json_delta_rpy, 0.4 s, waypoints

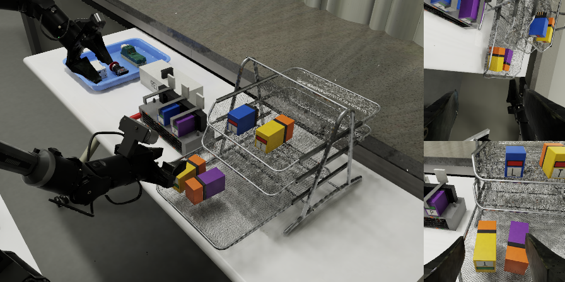R 342 -215 157, 93 16 -33, 18 -98 2, 60. L 339 59 246, 30 -73 -62, 23 -57 79, 69. Camera 4 -789 704, 49 63 -61, 79 -61 1

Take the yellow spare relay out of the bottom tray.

{"right": {"position": {"x": -8.7, "y": 6.4, "z": -21.2}, "rotation": {"roll": 0.0, "pitch": 4.7, "yaw": -0.1}}, "left": {"position": {"x": -0.1, "y": -0.1, "z": 0.1}, "grip": 0.70}}
